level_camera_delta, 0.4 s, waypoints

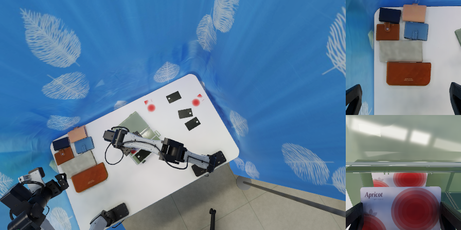R -228 1123 86, 7 100 -6, 73 -1 68, 84. L -518 871 -87, -22 88 42, 88 0 47, 98. Camera 1192, -1 97 23, 100 1 0

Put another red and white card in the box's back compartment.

R498510503500500500497 L500500500500500500500
